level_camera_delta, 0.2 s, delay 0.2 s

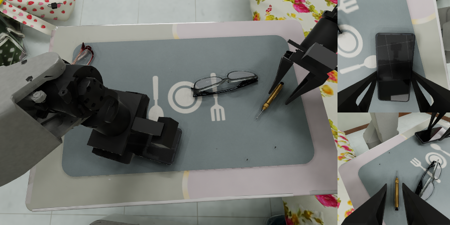R 214 450 172, -46 63 -62, -80 0 60, 35. L -73 468 95, 24 97 -7, -29 0 -96, 75. Camera 494, -2 96 29, 100 2 0

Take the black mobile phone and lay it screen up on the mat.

R499499502500500500501 L500509501500500501515
